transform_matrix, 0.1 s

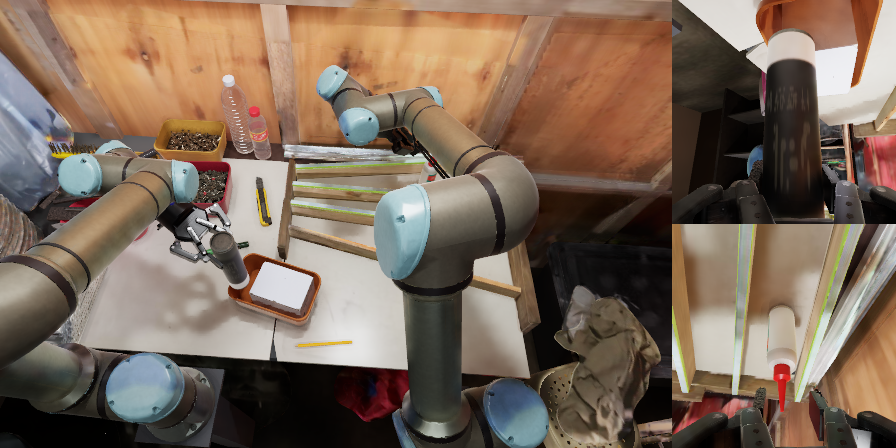R 649 -178 192, 11 -70 -71, 99 17 -1, 38. L 268 233 239, -46 -79 -41, 87 -50 0, 48. Camera -120 -18 1007, 53 3 -85, 6 -100 1
right matrix: -0.125 0.986 0.115 0.649 0.697 0.169 -0.697 -0.178 -0.706 -0.007 -0.708 0.192; gripper: 0.038
left matrix: 0.207 0.865 -0.457 0.268 0.351 -0.502 -0.791 0.233 -0.913 0.004 -0.408 0.239; gripper: 0.048

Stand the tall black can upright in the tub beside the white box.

right matrix: -0.126 0.985 0.115 0.649 0.696 0.171 -0.697 -0.178 -0.706 -0.008 -0.708 0.191
left matrix: 0.209 0.865 -0.456 0.269 0.350 -0.502 -0.791 0.233 -0.913 0.006 -0.408 0.235; gripper: 0.008
